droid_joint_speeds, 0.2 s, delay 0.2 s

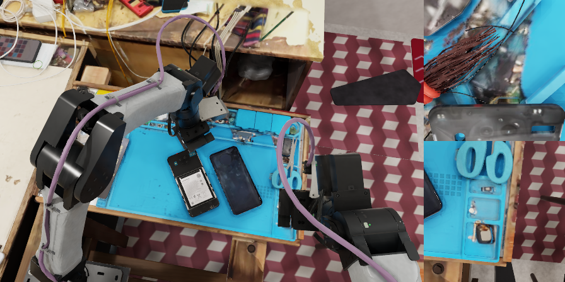R joints 14 59 46 -57 3 8, 211 -204 150, 33 4 -94, 10 -100 0, 89. L joints -25 127 89 -49 -1 26, 387 74 20, 7 0 -100, -78 -63 -5, 88. Camera 53 -37 798, 37 6 -93, 16 -99 0

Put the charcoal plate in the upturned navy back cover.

[0.00, 0.00, 0.00, 0.00, 0.00, 0.00, 0.00, -0.02, 0.01, 0.06, -0.08, -0.03, -0.01, 0.39]
